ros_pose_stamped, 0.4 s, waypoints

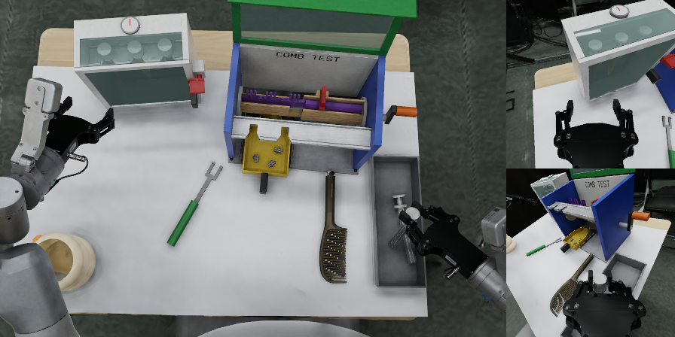R 293 -234 150, 69 63 -36, 58 -78 -23, 23. L 468 331 172, 78 -21 -58, -27 -96 -1, 69. Camera 176 40 1036, 22 0 -98, 1 -100 0
right_pose: {position: {x: 0.2933, y: -0.2338, z: 0.1498}, orientation: {x: -0.802, y: -0.198, z: -0.497, w: 0.267}}
right_gripper: {position: 0.0231}
left_pose: {position: {x: 0.4684, y: 0.3314, z: 0.1719}, orientation: {x: 0.882, y: -0.122, z: 0.452, w: 0.058}}
left_gripper: {position: 0.0694}

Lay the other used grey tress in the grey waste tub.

right_pose: {position: {x: 0.3250, y: -0.2276, z: 0.1280}, orientation: {x: -0.831, y: -0.152, z: -0.486, w: 0.223}}
right_gripper: {position: 0.0126}
